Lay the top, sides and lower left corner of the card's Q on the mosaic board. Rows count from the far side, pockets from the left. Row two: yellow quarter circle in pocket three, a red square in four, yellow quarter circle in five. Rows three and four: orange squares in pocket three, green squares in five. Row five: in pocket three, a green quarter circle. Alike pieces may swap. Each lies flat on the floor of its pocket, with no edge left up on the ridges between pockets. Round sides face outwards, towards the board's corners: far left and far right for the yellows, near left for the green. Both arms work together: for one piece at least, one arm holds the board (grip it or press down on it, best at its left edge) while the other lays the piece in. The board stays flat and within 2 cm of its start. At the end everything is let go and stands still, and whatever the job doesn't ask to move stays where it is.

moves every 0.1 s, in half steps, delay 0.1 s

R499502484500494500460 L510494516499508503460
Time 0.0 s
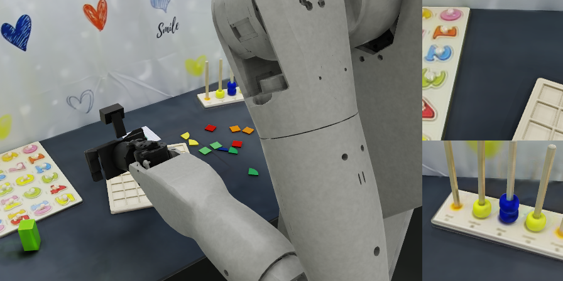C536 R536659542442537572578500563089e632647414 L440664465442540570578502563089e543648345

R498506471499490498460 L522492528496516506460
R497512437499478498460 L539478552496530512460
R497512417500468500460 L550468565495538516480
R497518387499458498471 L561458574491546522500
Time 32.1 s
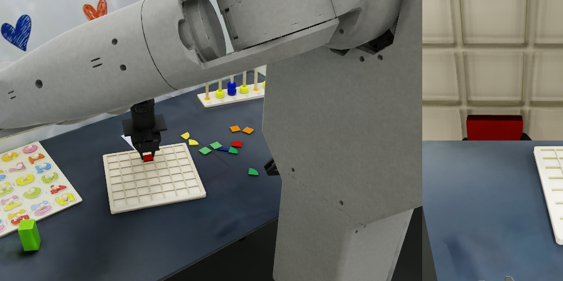C536 R527669453409533475474501597010e680624446 L458694499501600500403501475024e425602402

hold
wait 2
L500500500500500500514
L500500500500500500511
L500500500500500500508
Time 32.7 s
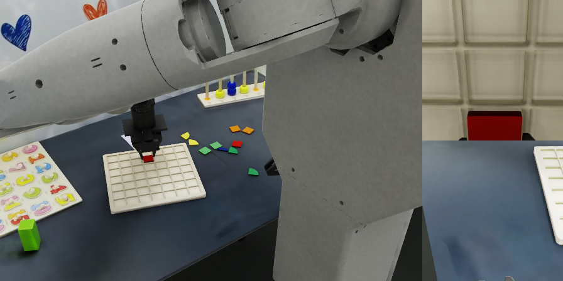C536 R527669453409533475474501597010e680624446 L458694499501600500403501475030e425602402

hold
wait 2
L500492500
L500484500
L500460500
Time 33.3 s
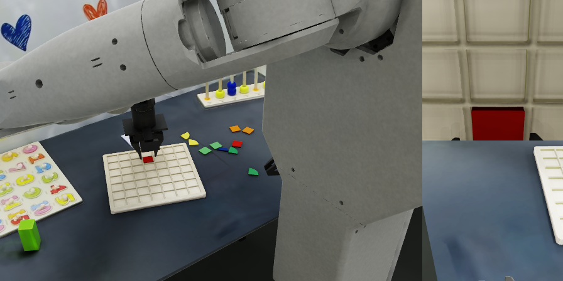C536 R527669453409533475474501597010e680624446 L459693499501600500403501476034e424601402

L498444501
L494458500
L488482502
L495500498
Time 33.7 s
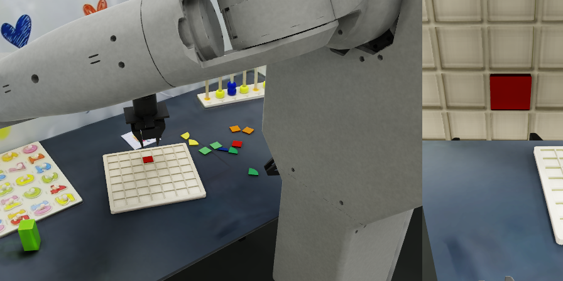C536 R527669453409533475474501597010e680624446 L459684501501600501403502476034e423598402

L498504494
L498504494
L496504495
L496504495
L499502496
hold
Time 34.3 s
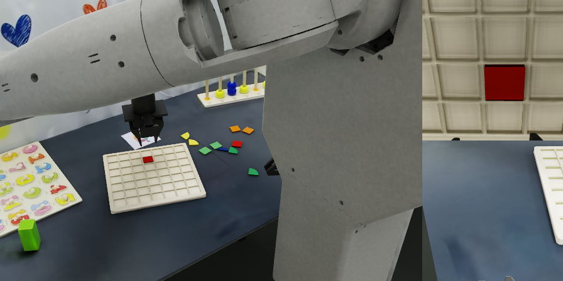C536 R527669453409533475474501597010e680624446 L458685500501600501403501476034e423598402

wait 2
L516500509
L530500519
L567500542502498499500
L601498567
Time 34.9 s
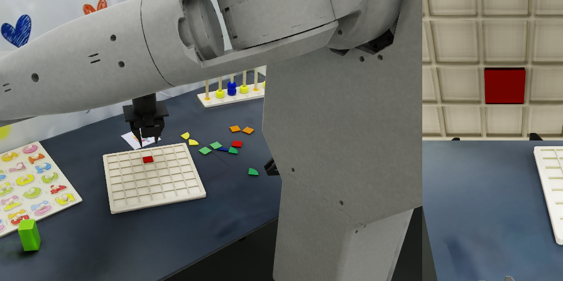C536 R527669453409533475474501597010e680624446 L461685502500600500403500474034e425599407

L630498582501498497500
L641498589
L643498590501498497500
L641498591502496499500e585546604
